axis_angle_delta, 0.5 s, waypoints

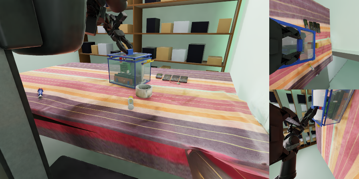R 404 38 349, 81 42 -42, -35 91 23, 84. L 518 -98 205, -20 -66 -72, -96 28 0, 56. Camera -361 -415 321, 88 28 -38, 31 -95 0

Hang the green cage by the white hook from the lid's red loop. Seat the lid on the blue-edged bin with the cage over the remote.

right position: 0.0 0.0 0.0; gripper: 8.4
left position: -0.1 -0.1 0.1; rotation: -0.46 -0.17 -0.87 0.4; gripper: 1.5
